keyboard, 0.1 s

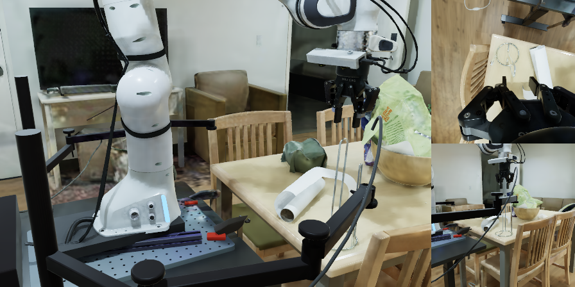R 323 245 923, -1 100 1, -58 -1 81, 49. Camera 571, 0 31 95, 100 0 0

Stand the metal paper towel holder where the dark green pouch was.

-
